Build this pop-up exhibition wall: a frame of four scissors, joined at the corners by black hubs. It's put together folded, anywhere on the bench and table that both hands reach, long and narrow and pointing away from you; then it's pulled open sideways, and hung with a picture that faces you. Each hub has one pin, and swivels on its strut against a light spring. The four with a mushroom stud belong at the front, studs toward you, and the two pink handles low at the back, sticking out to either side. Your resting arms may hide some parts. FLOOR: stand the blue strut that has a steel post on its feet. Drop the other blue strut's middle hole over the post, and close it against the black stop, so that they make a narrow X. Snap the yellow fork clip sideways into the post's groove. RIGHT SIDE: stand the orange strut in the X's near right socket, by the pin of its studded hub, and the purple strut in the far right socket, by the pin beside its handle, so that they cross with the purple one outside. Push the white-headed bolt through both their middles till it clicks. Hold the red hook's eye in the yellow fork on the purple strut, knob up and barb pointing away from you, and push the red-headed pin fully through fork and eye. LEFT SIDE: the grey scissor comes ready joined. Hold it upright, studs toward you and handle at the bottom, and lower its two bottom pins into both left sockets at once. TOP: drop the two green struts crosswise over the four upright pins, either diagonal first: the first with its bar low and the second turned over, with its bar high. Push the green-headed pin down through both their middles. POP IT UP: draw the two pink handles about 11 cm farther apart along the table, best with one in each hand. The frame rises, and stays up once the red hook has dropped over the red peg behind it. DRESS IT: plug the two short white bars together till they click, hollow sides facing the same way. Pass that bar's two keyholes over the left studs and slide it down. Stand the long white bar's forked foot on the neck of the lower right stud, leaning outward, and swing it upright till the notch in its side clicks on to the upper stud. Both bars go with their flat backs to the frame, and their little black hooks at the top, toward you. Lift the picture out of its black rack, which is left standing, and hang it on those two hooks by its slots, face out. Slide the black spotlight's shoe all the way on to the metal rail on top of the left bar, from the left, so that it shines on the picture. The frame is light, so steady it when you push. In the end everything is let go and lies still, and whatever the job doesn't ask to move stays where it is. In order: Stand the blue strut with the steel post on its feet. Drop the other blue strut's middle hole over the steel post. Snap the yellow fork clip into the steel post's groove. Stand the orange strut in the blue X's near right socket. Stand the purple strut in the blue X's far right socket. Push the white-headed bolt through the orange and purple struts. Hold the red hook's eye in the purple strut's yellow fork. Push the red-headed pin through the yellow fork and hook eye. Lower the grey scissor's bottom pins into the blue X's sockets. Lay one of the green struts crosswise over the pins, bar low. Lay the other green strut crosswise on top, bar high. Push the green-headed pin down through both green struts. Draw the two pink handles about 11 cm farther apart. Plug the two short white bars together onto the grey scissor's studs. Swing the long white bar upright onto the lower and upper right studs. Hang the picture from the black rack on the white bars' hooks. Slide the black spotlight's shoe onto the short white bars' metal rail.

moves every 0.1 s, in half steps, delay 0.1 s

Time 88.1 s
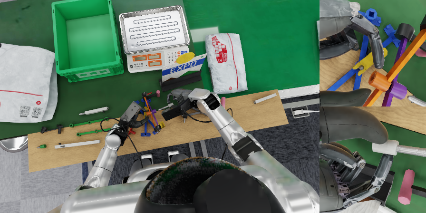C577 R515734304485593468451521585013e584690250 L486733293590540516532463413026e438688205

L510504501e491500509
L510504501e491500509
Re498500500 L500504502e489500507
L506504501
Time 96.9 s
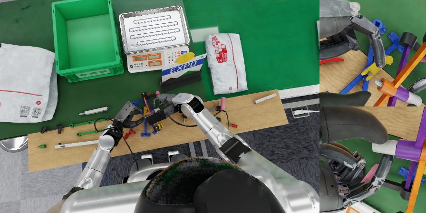C577 R498734298485592463453527584013e572690249 L479730292590540515531462413031e430687204

L492500497
L497502496
hold
hold
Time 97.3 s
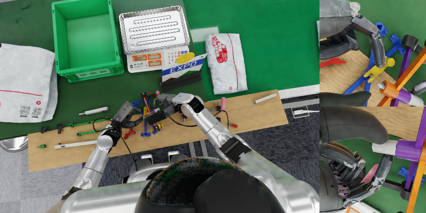C577 R498734298485592463453527584013e572690249 L478730292590540515532462413032e429687203

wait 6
R502500500
R504500499500504500490
R508500499
R510500497500508500490
R514500498500510500490
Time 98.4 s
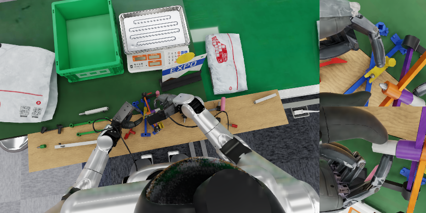C577 R499734298485592463455527585013e573691248 L478730291590540515532462413032e429687203

R515500496498510502490
R515502496498510502490
R515502496500510500490e518506488
R515502496500510500490e520506488
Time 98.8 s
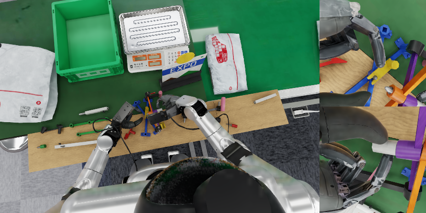C577 R502734297481591464462527589013e574692244 L478730291590540515532462413032e429687203

R512502497
R510502497500506500490
R512500497500508500490
R512500497500508500490
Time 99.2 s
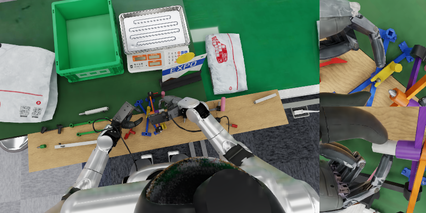C577 R504734297480592465466527590013e576693242 L478730291590540515532462413032e429687203

R512500497500508500490
R510502497500506500490
R506502499
R504500500
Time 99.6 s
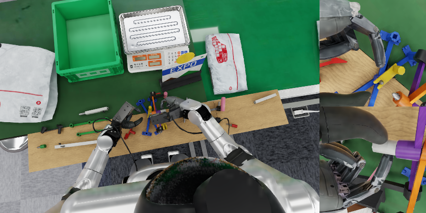C577 R506734296479592466470526592013e577694239 L478730291590540515532462413032e429687203

hold
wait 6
R500500500500502500523
R500500500500502500523
R498500498498500500517
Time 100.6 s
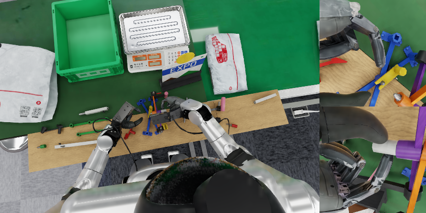C577 R507734297479592467471527592027e577694239 L478730291590540515532462413032e429687203

R498500498500500500505
hold
hold
hold
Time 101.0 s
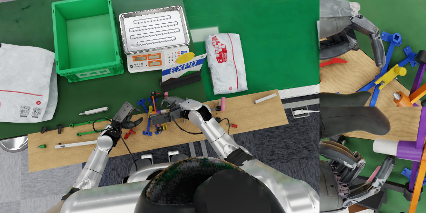C577 R506734296478592467471527592029e577694239 L478730291590540515532462413032e429687203

R501486504
R505474509
R508460517 L506500497501508506500
R511452522 L511500491503516510500
R525466513508504499500 L520498484507532523500
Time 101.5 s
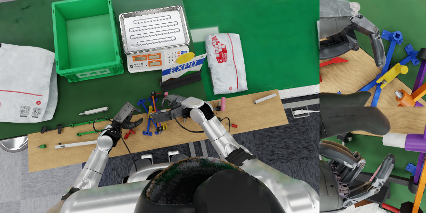C577 R508727299479592466471527592029e578694238 L480730290590543510528463411032e427687204

R536486502517508496500 L523502479510544533500
R572502487530516490500 L519504476511548538500
R599500478540522485500e587510416 L513506475511550540500
R618506458540528483500e598500391 L507510475511550542496
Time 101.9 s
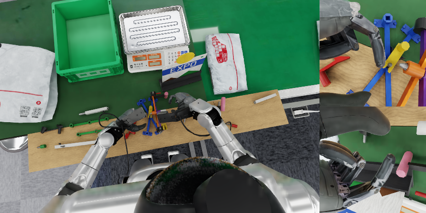C577 R521723299481598490483507598029e587695229 L485732283574565484504473404032e422686210

R625510449540530483500 L501512478513550544500
R624518441528532487496 L495514479512548546500
R624524439519532490500 L488514482512546546500
R626530443507528493500 L482514484512546546500
